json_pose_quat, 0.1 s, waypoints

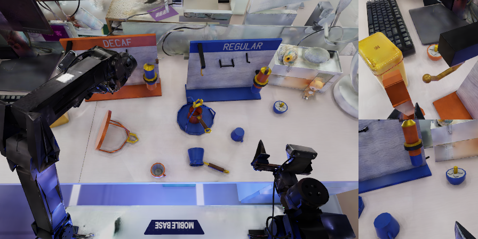R 240 -305 126, 98 -1 -20, -5 -98 -20, 87. L 412 312 177, 26 84 -48, 95 -30 0, 11. Camera 0 -5 716, 48 -2 -88, 1 -100 2
{"right": {"position": [0.240, -0.305, 0.126], "rotation": [0.060, -0.769, 0.084, -0.630], "gripper": 0.087}, "left": {"position": [0.412, 0.312, 0.177], "rotation": [0.303, -0.693, -0.509, -0.410], "gripper": 0.011}}

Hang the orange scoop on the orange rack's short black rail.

{"left": {"position": [0.405, 0.310, 0.177], "rotation": [0.305, -0.692, -0.509, -0.412], "gripper": 0.000}}
